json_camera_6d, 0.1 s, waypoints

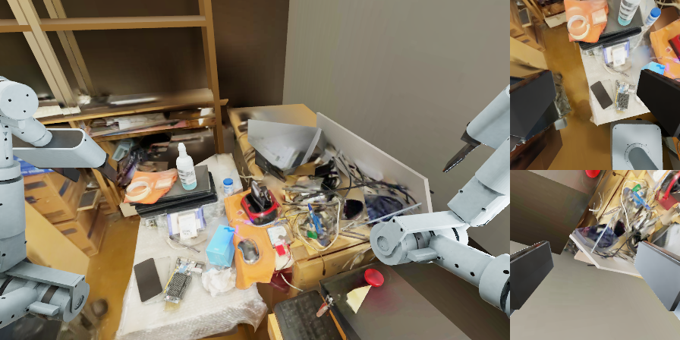R 426 15 466, 4 51 86, -75 -56 36, 88. L -415 14 625, -2 43 90, 100 0 2, 88. Base. Camera 835, 0 -81 -59
{"right": {"position": [0.426, 0.015, 0.466], "rotation": [-0.662, 0.656, -0.363, -0.748, -0.555, 0.362], "gripper": 0.088}, "left": {"position": [-0.415, 0.014, 0.625], "rotation": [-0.007, -0.904, 0.427, 1.000, 0.004, 0.024], "gripper": 0.088}, "base": [0.000, 0.000, 0.000]}

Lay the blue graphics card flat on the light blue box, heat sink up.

{"right": {"position": [0.425, 0.015, 0.466], "rotation": [-0.661, 0.656, -0.364, -0.749, -0.554, 0.363], "gripper": 0.088}, "left": {"position": [-0.414, 0.014, 0.625], "rotation": [-0.007, -0.904, 0.428, 1.000, 0.004, 0.024], "gripper": 0.088}, "base": [0.015, 0.001, -0.009]}
